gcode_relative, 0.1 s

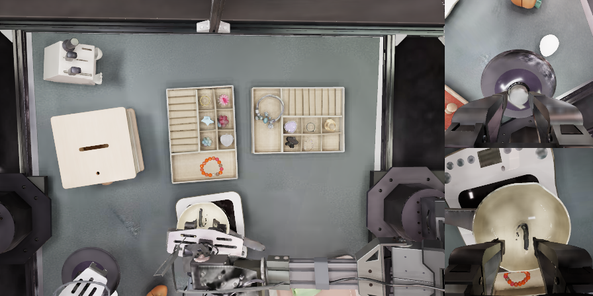R -14 22 70, 4 -3 -100, 11 99 -2, 33. L -108 255 147, 0 1 -100, -82 57 1, 25. Camera 211 39 868, -7 -7 -99, -1 -100 7

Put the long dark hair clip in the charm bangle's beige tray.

T1 G91 G1 X-0.1 Y0.8 Z-4.2 A0.0 B0.0 C0.0 S34.0
T2 G91 G1 X0.0 Y0.0 Z0.0 A0.0 B0.0 C0.0 S0.0
